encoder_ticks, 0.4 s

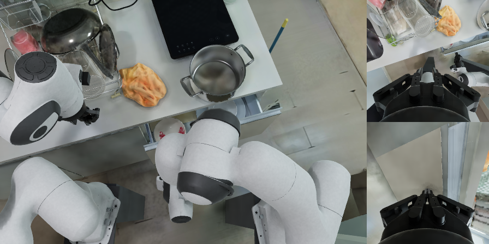R joints 67 53 11 -131 -112 113 47, 231 42 -125, 84 9 -53, 53 3 85, 1. L joints -37 -71 19 -164 22 91 -77, 216 309 315, 0 8 -100, 0 -100 -8, 30. Camera -25 7 1126, 29 1 -96, 4 -100 0
2814,2650,2171,555,774,3329,2580,1,1633,1241,2264,182,2299,3085,1175,30

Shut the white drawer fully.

2758,2648,2122,626,730,3407,2496,0,1633,1241,2264,182,2299,3085,1175,30
